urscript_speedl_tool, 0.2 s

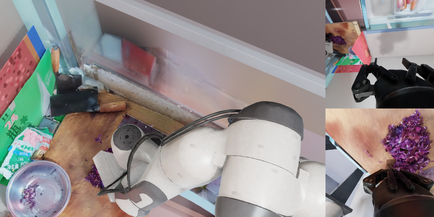R -78 1234 331, 2 100 0, -42 0 91, 0. L -255 851 -179, -45 87 21, -47 -3 -88, 88. Camera 1250, 0 91 41, 100 0 0

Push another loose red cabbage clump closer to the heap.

speedl(in_tool([-0.001, 0.000, 0.002, 0.00, 0.00, 0.00]), a=5) # right
rq_move(255) # right
speedl(in_tool([0.000, 0.000, 0.000, 0.00, 0.00, 0.00]), a=5) # left
rq_move(0) # left
